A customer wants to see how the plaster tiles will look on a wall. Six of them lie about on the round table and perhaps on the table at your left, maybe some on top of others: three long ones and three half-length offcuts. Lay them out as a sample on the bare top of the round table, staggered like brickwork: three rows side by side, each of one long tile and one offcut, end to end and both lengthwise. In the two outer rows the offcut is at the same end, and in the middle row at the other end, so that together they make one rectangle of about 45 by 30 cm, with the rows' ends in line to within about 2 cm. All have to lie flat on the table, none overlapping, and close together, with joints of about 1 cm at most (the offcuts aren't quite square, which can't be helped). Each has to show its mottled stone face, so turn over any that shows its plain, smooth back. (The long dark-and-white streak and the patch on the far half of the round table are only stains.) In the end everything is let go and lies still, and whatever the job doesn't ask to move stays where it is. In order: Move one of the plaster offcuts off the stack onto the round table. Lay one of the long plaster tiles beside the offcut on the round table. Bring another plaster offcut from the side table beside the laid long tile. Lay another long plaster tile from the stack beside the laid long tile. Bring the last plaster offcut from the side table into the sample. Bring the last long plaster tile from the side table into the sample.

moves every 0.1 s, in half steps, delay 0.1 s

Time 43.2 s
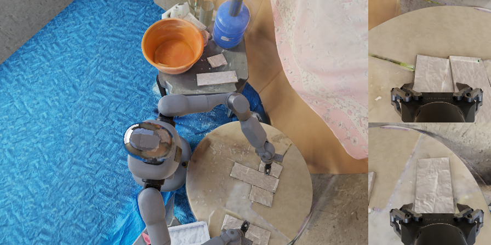C576 R602864164551586491465511407103e487760140 L650868259540586469459486410102e566759345

R497514495
R496516499
R498516499
R498516501
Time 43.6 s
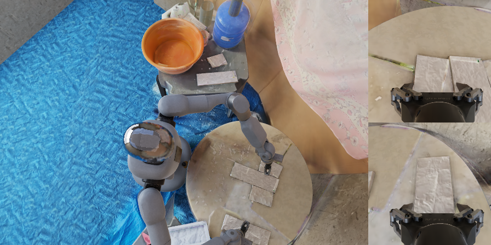C576 R602866163551586492466511407103e487761141 L650868259540586469459486410102e566759345

R498510506
R501506511
R501504511
R498506506493500502500
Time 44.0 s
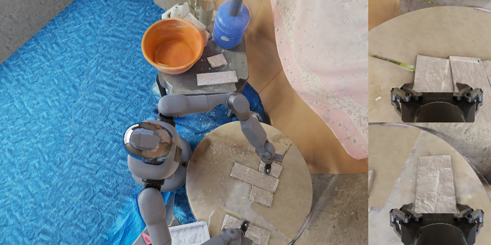C576 R602867164551586492466511407103e489761141 L650868259540586469459486410102e566759345

R497510503488500505500
R498514508488498507500
R499514504488498505500
R499512502493498502500
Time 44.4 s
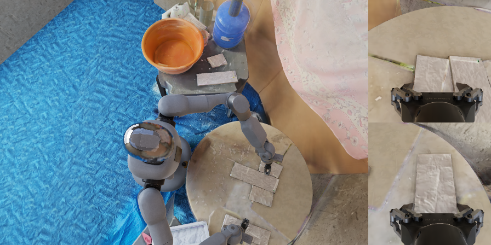C576 R602869164548586485465503406103e492762142 L650868259540586469459486410102e566759345

R499508502
R497504503
R497504503
R497504503
R497502503
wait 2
R497502503499500502476 L499480502
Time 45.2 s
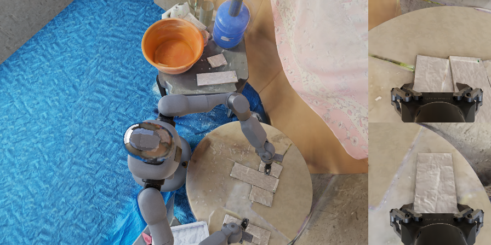C576 R602870164548586483466501406103e493763143 L650868259540586469459486410102e566758346

R497502503499500502476 L499460504
R500500506500500500482 L488450534502498501500
R500500506500500500481 L472456561501496502500
R501480504500500500481 L458476592503492505500
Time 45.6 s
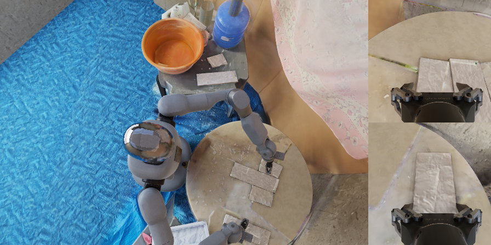C576 R602870164548586483465500406099e493763143 L649860264541586470461486409102e564754352

R499460502 L449488604503492505500
R501430504 L443496610505492504500
R506408500 L444496613505490504500
R493428540 L444494606505490506500
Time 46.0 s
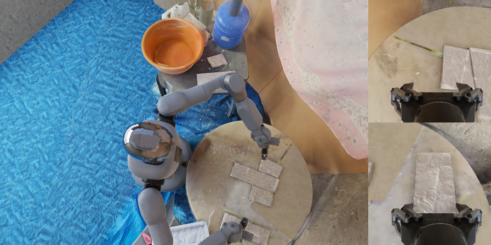C576 R600863167546587484466500406099e491761142 L640857287541588475468488406102e558749371

R474456574 L447494610505490506500
R456484606 L449494610503492503500
R455490612501500498490 L447496611505492504500
R453492618e521536514 L446496613505490504500
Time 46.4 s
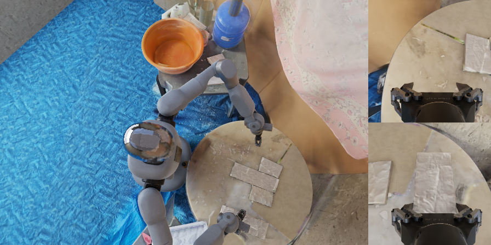C576 R593857182547587483465500406099e491760142 L631856311540590481476490403102e546746388

R452494615e527542521 L448492612505490504500
R453492618501502498490 L449494616505490506500
R456492616 L450494613505490504500
R455492618 L452494613505490504500
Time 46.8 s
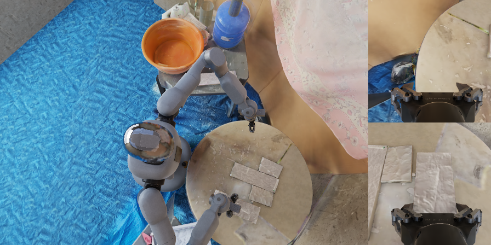C576 R583857205546587482464500407099e498767146 L621855335539591487484492402102e531744402

R454494616 L450494613505490504500
R454504607 L454492616503488503500
R458510600 L452494613503488503500
R471526564 L454494616505490504500
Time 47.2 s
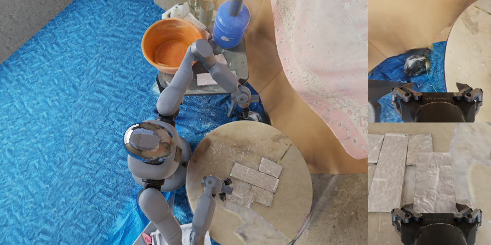C576 R573857228547587482464500407099e510774155 L611854359538592493493495400102e513745412

R485538537500502500490e536508533 L452494613505490504500
R495536509e529490521 L454492616503488503500
R506522502 L456492616504486499500
R510506495 L471494571503494505500
